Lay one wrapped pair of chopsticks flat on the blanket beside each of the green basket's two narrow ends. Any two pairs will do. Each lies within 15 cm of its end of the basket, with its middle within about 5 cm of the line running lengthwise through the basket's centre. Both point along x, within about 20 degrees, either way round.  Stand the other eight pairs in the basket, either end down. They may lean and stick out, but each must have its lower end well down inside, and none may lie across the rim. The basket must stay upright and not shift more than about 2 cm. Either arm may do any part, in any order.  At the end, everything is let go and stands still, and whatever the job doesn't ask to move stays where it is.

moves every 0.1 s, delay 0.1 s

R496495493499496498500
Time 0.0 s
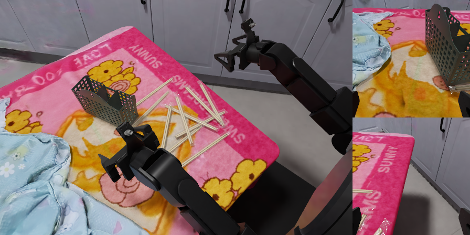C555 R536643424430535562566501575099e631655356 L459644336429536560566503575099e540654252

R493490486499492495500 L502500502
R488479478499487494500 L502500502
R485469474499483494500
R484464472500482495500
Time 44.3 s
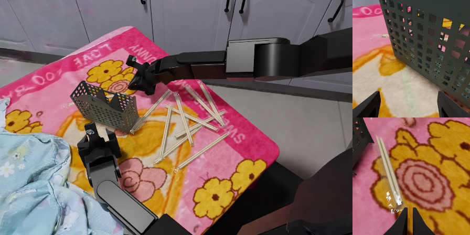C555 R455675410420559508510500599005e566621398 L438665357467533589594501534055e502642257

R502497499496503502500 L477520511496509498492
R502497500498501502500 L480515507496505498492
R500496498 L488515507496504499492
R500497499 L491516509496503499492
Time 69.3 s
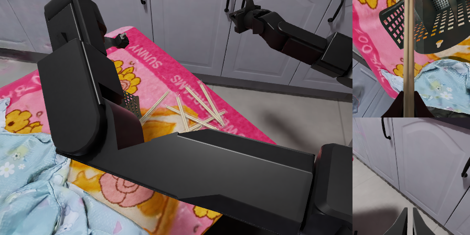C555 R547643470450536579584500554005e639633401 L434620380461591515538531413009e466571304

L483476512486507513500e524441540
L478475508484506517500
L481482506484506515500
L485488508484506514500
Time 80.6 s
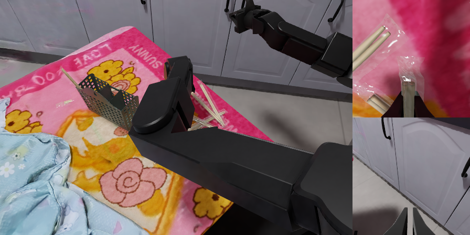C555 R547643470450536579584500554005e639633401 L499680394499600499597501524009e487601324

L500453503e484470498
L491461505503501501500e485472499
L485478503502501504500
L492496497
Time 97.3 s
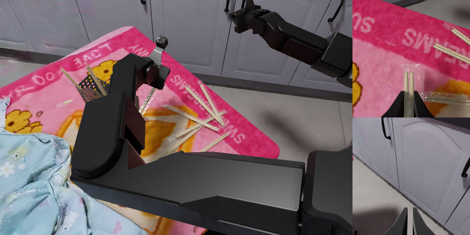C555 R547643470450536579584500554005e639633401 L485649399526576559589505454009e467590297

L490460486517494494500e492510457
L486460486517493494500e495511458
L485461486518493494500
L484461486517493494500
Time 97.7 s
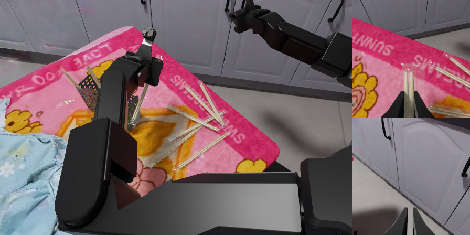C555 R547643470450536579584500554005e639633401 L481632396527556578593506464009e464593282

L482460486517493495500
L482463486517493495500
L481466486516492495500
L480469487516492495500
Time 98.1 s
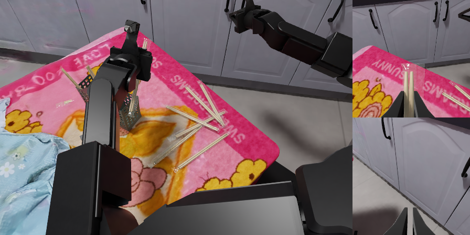C555 R547643470450536579584500554005e639633401 L475615392522532592596507474009e464594271

L479471488517493495500e505513479
L477477490517493495500e507516484
L474483491517492496500
L473491492516492497500
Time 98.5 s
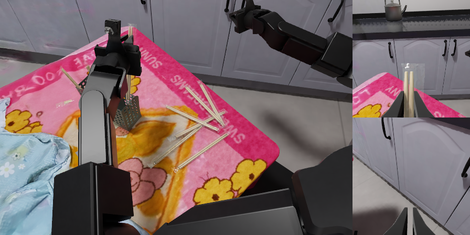C555 R547643470450536579584500554005e639633401 L468602388516504599599504484009e466599264

L470495492516491496500
L472512492514491495500
L478523492514492496500
L486538493507495497500
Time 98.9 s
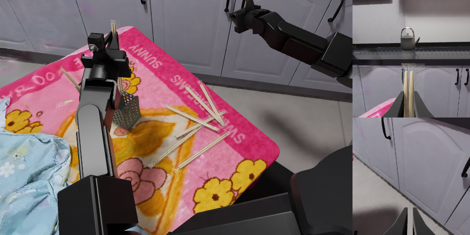C555 R547643470450536579584500554005e639633401 L459598384506478597600503494009e468604262

L494545497501498497500
L498544498
L498546498
L501546498497500499500
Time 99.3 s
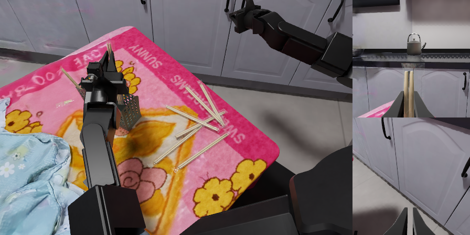C555 R547643470450536579584500554005e639633401 L456611381502471596600502498009e471610261

L502541499497500499500e509515504
L502531500e508513503
L499524500
L498518500
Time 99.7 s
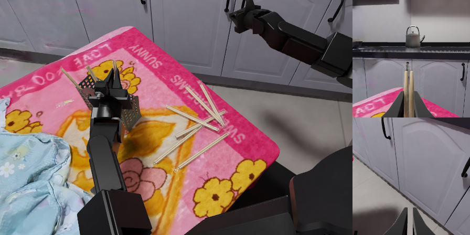C555 R547643470450536579584500554005e639633401 L457623380503473596600501497009e474615262

L497517499
L500518500
L502517501
L502515502
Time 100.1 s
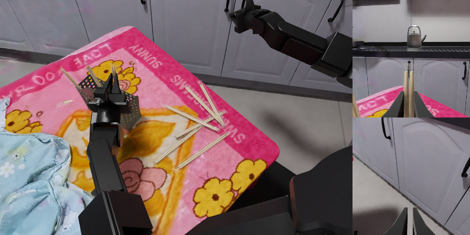C555 R547643470450536579584500554005e639633401 L455626379502473596600501498009e474615262

L503515501
L503516501
L504517501
L504515502498500500517
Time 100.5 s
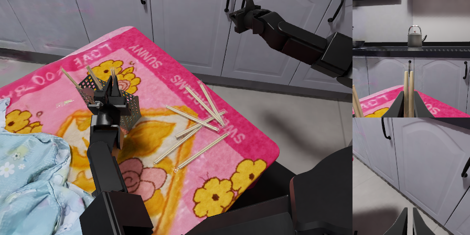C555 R547643470450536579584500554005e639633401 L455628379502472596600501499009e475616262

L505512502498500500517
L505510502498501499512
L505509503
L505509503
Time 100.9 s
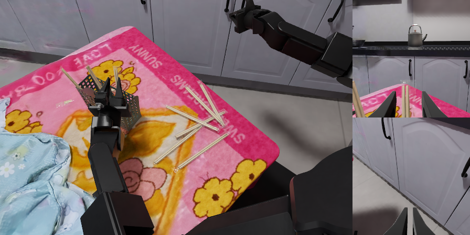C555 R547643470450536579584500554005e639633401 L455629379502472596600501499025e475617263

L504509502
L503506502
L501504501
L500503500
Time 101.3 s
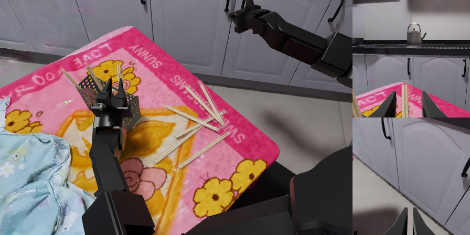C555 R547643470450536579584500554005e639633401 L456631379502473596600501498025e475617263

hold
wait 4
L501493488499500501500
L501486475498501501500
L507484469495507504500
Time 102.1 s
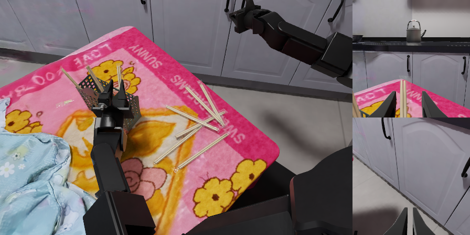C555 R547643470450536579584500554005e639633401 L458632379503475597600500497025e475616262

L501488466489509508500
L504495474487510509500
L513495481488512510500
L517499486488513510500
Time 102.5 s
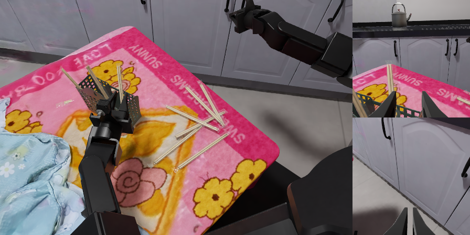C555 R547643470450536579584500554005e639633401 L462633368517492598599505483025e473610252

L516502484488513509500
L514505484487511509505
L515507484487511509505
L518507483487512509505
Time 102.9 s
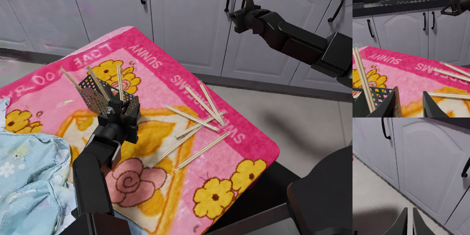C555 R547643470450536579584500554005e639633401 L470639363534514593593509465028e470604250

L518507484487512509500
L517507482488512510500e496489495
L518508480488512509500e497490495
L518507478488511508500
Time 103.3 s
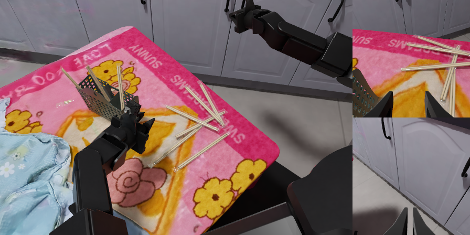C555 R547643470450536579584500554005e639633401 L480646357547537580584509446031e468600249

L518508476487511509500
L518507475488511510500
L520507474489511509500
L512501482493507506500
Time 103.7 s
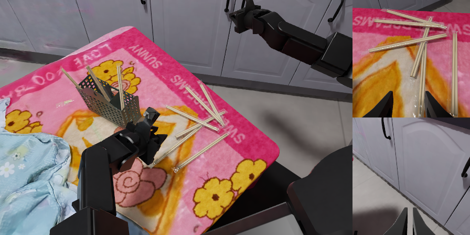C555 R547643470450536579584500554005e639633401 L489653348553557563574506433031e467598249

L511503481493506506500
L511507477491507509500
L512504479493507507500
L512508485494506505500
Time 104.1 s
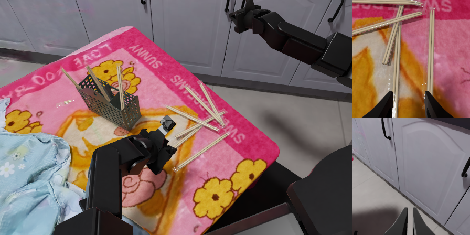C555 R547643470450536579584500554005e639633401 L495659340553569549566503425031e467596248

L510513489494505506500
L511516491494506506500
L510514496497504503500
L509511504e504512505
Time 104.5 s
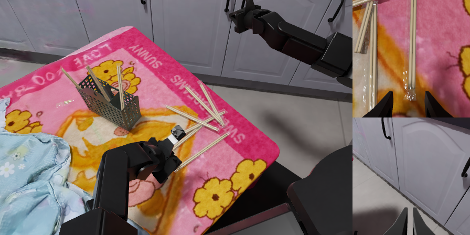C555 R547643470450536579584500554005e639633401 L498665335550577539561500421031e467597249

L508510505e505513504
L504508505
L497504506
L497503506
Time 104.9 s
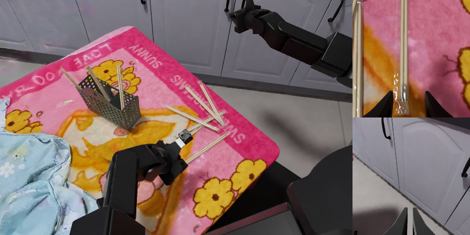C555 R547643470450536579584500554005e639633401 L502670335551578537559499419031e468601251

L499504505
L500504505
L500503505
L499501504
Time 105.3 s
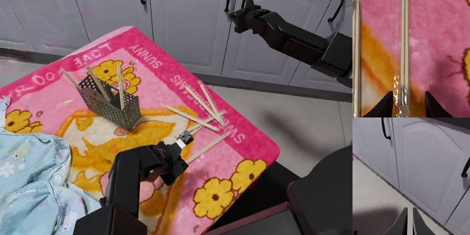C555 R547643470450536579584500554005e639633401 L503673336551578537559499419031e468602252

L497499503
L496498503
L497498503
L497497503
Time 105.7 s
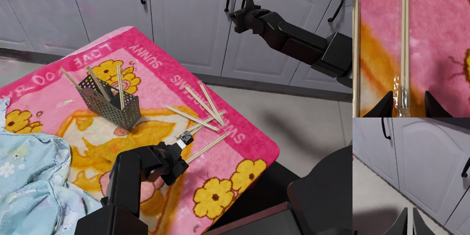C555 R547643470450536579584500554005e639633401 L503674336551577537559499420031e469603252

L497497503
L498497503
L498498502
L499498501
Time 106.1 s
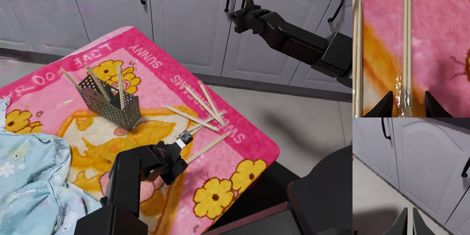C555 R547643470450536579584500554005e639633401 L503673337551577538560500420031e469603253

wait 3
L503505503
L506510506
L508515506
L508516504
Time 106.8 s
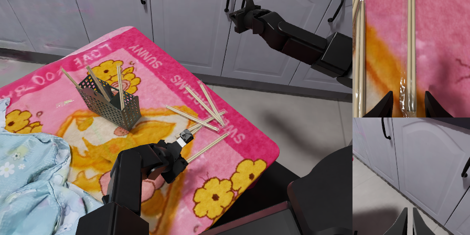C555 R547643470450536579584500554005e639633401 L503675339550577539560501420031e469604254

L505515501
L504514499
L503511499
L503509498
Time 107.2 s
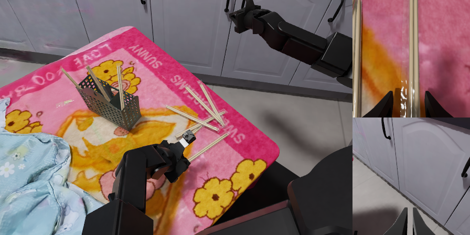C555 R547643470450536579584500554005e639633401 L505678340550577539560502420031e470607256

L502507498499500500495
L503506497499500500495
L503505496499500500492
L503505496499500500492
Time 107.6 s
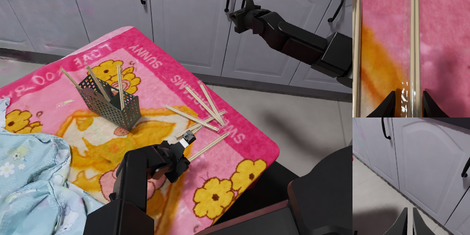C555 R547643470450536579584500554005e639633401 L505679341550577540560502420026e470608256

L503505496498501500492
L502505496498501500492
L502505497499500500492
L501504497499500500494
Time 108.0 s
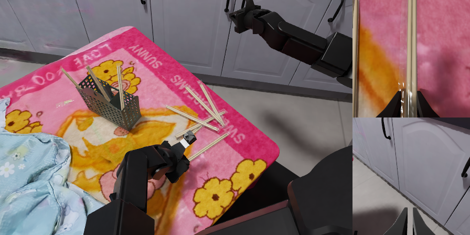C555 R547643470450536579584500554005e639633401 L505679341551577539560501420013e470608256

L500505497499500500495
L500505497499500500495
L500505497498500500495
L500505497498500500495
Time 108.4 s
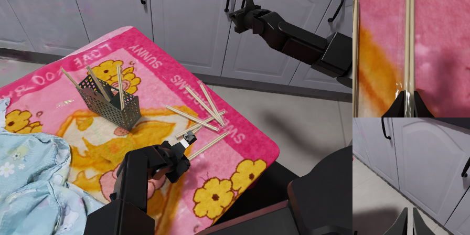C555 R547643470450536579584500554005e639633401 L505679341551576540560502420009e470608256

L500504497498500500495
L497494495499500500506
L493484492
L487467489
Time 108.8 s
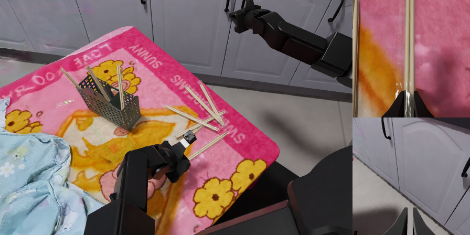C555 R547643470450536579584500554005e639633401 L506679340551577539560500420009e470607256

L482453489
L481463494502500503500
L489481499502500502500
L498490502
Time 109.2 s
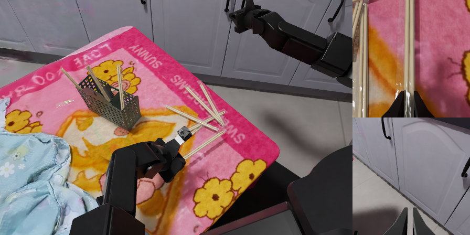C555 R547643470450536579584500554005e639633401 L502669337551578537560499420009e468601252

L499491502
L499492502
L499492502
L499493502
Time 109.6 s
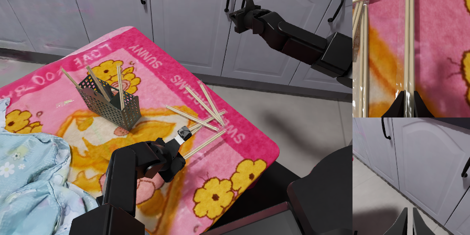C555 R547643470450536579584500554005e639633401 L502669337551578537560499420009e468601252

L497494502
L497495502
L497497501
L498499499
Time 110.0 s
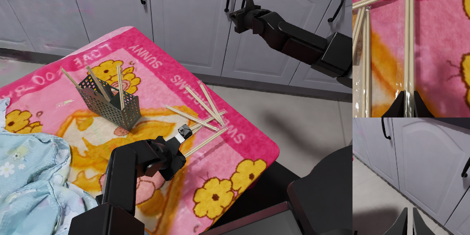C555 R547643470450536579584500554005e639633401 L502667337551577538560500420009e468600252

L498500499
L498500499
hold
hold
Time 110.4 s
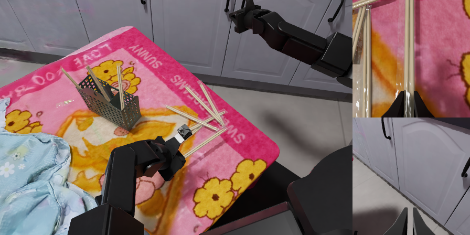C555 R547643470450536579584500554005e639633401 L502667337551577538560500420009e467600252

L494490503500503505500
L490479505500505509500
L483465513501508512500
L479463514499510515500
L472464521499510517500
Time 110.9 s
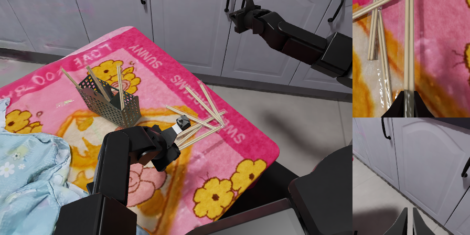C555 R547643470450536579584500554005e639633401 L495658339542584534554507416009e465594254

L472467522499511517500
L474470527498510516500
L471471529497509516500
L468470529497508517500
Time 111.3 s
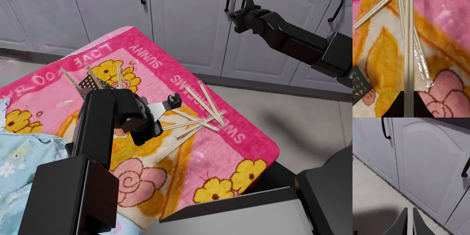C555 R547643470450536579584500554005e639633401 L482642346524593528539517409009e461581263

L467470529497508518500
L468470528496507518500
L470470529496506517500
L470470528495506518500
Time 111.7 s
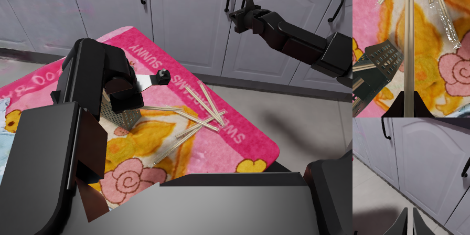C555 R547643470450536579584500554005e639633401 L468629356503597523524522405009e459569275

L472470528495506518500
L473470528495505518500e509462538
L477470528495505517500e512462537
L476470525494505520500
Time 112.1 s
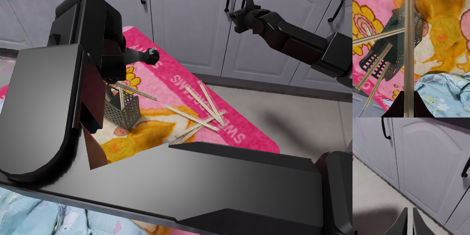C555 R547643470450536579584500554005e639633401 L456615365479596518510520403009e462558288

L480474526494504517500
L483480526494505517500
L485480527495505516500e520470534
L485484524493505518500e523465534
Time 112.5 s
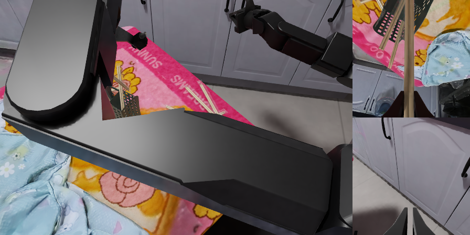C555 R547643470450536579584500554005e639633401 L446604374456589514500515401009e466548300

L482491520492505520500
L486510517491505518500
L490524513491505516500e519499532
L498535509494504510500e512509525
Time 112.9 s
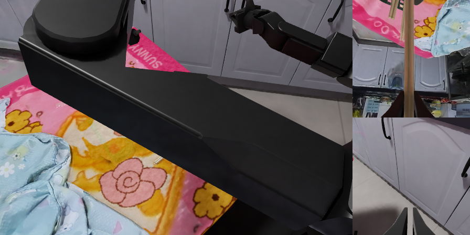C555 R547643470450536579584500554005e639633401 L439601381436576511490506401009e473539310

L503541502495502505500
L505543500
L508550499497500498500
L508544499498500498500e502521512
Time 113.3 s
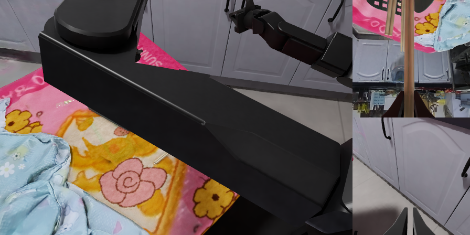C555 R547643470450536579584500554005e639633401 L438613382430571510487501401009e474544315

L507534502e504514512
L503524500497500502500
L504523502
L506525501
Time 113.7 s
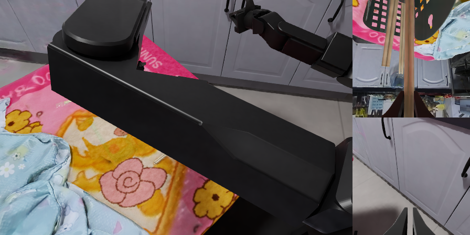C555 R547643470450536579584500554005e639633401 L439622382431572510488502401009e474549317

L506522501
L506519501
L506517502e506504510
L506517502e506504510
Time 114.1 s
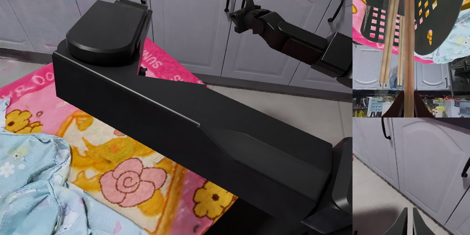C555 R547643470450536579584500554005e639633401 L440628382432572509489502401009e474552318

L504513502497502501500
L503511503
L503512501
L504512502499501501517
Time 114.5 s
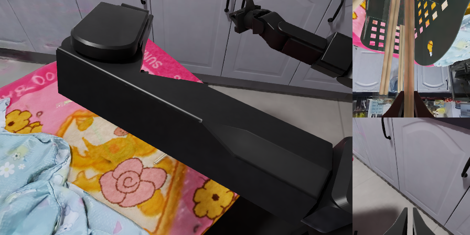C555 R547643470450536579584500554005e639633401 L440630382432573509488502401009e475553319

L504511502498501501517
L505510501498500500512
L504508502
L505509502
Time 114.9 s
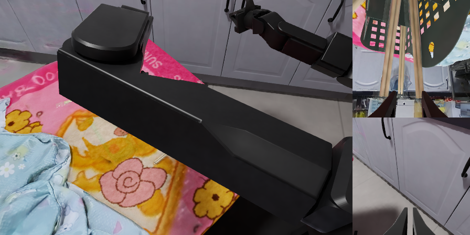C555 R547643470450536579584500554005e639633401 L440631382431572510488502401025e475553319

L506509502
L505507501
L502504500
hold
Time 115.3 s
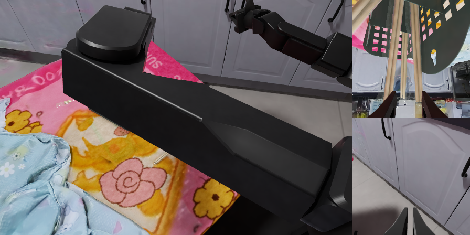C555 R547643470450536579584500554005e639633401 L441633383431572509488501401025e476554320

hold
hold
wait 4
L508488499
L516476498
